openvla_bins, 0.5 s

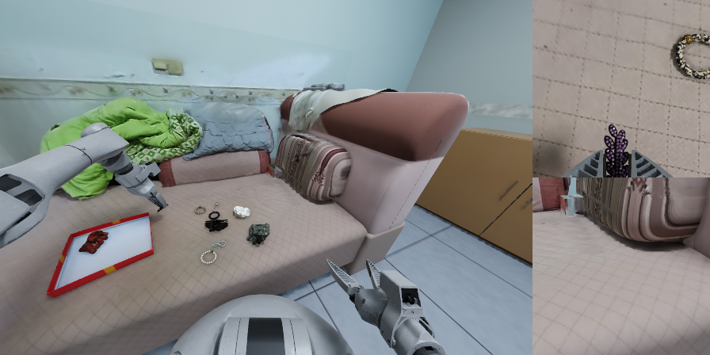R 263 277 492, -1 -11 99, 100 3 2, 119. L -495 132 730, 5 67 74, 97 15 -21, 15. Base. Camera 592, 4 -88 -48

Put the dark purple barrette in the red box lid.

128 128 128 128 128 128 253 50 147 97 130 118 125 0 128 128 128
